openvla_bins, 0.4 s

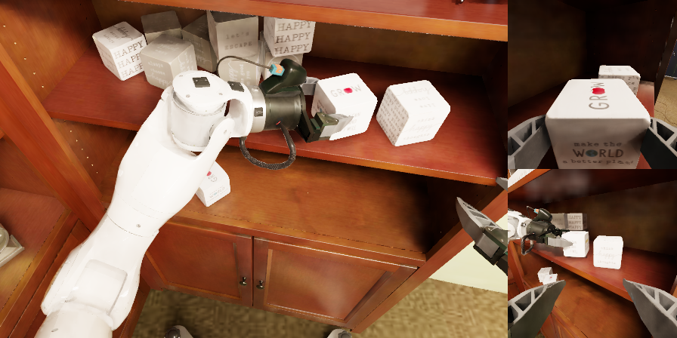R 313 39 463, -45 -59 67, 89 -36 28, 83. L 148 -110 584, 92 -11 37, 32 76 -57, 76. Camera 752, 0 -60 -80

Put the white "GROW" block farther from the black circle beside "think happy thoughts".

128 128 128 128 128 128 255 128 131 132 128 128 128 183
